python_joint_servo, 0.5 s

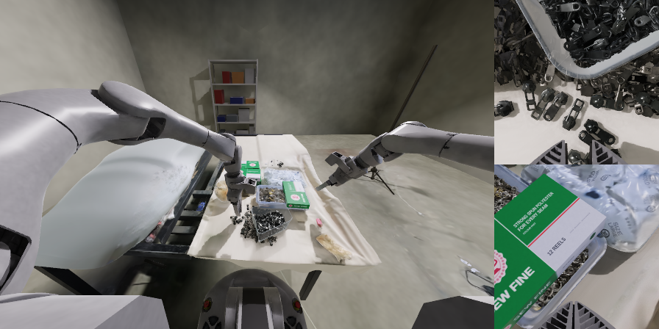R joints 10 -78 -84 -97 62 -54 30, 453 -350 145, 39 29 -87, 59 -81 -1, 0. L joints -34 19 130 -86 -51 34 -45, 377 69 50, -1 -6 -100, -98 19 0, 18. Base. Camera -119 25 621, 87 0 -50, 0 -100 0
right.servo_j([0.178, -1.362, -1.470, -1.694, 1.084, -0.937, 0.518])
right.gripper.move(0.000)
left.servo_j([-0.601, 0.324, 2.278, -1.495, -0.896, 0.592, -0.790])
left.gripper.move(0.018)
base.move(0.000, 0.000, 0.000)

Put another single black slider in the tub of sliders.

left.servo_j([-0.588, 0.276, 2.341, -1.333, -0.630, 0.148, -0.952])
left.gripper.move(0.017)
